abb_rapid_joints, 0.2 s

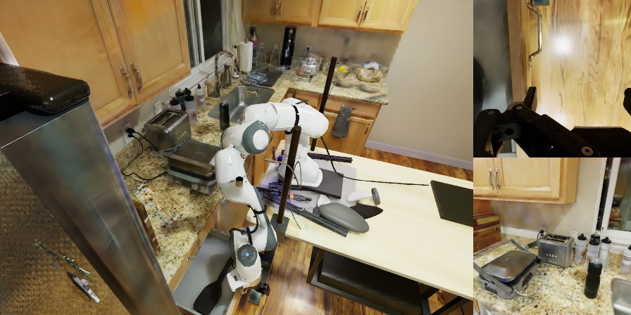R joints 52 73 29 -100 -62 149 33, 13 536 -143, -7 -9 -99, -100 1 7, 85. Camera -88 961 964, 29 -71 -64, -92 -38 0
MoveAbsJ [52.5,73.1,29.2,-99.7,-62.1,148.8,33.1], vmax, fine, tool0;
g_MoveTo 85.4;

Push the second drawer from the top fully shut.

MoveAbsJ [58.3,84.9,27.0,-85.5,-63.0,151.5,32.4], vmax, fine, tool0;
g_MoveTo 85.2;
